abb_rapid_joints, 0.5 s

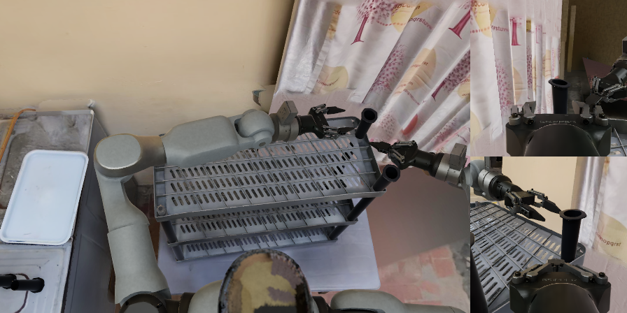R joints -71 -3 30 88 75 -6 -60, 497 -361 554, 52 78 -35, 83 -56 0, 0. L joints 146 69 -106 -88 -102 6 5, 545 -278 607, 29 -93 -23, -95 -31 2, 63. Camera -48 53 1510, 45 -1 -89, 2 -100 2
T_ROB_R: MoveAbsJ [-70.6,-3.0,30.2,88.4,74.6,-6.2,-60.0], vmax, fine, tool0;
T_ROB_R: g_MoveTo 0.0;
T_ROB_L: MoveAbsJ [146.3,69.2,-106.2,-87.8,-101.5,5.8,5.0], vmax, fine, tool0;
T_ROB_L: g_MoveTo 63.1;

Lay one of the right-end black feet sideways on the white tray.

T_ROB_L: MoveAbsJ [146.8,71.8,-106.5,-86.6,-104.5,6.5,3.6], vmax, fine, tool0;
T_ROB_L: g_MoveTo 63.5;
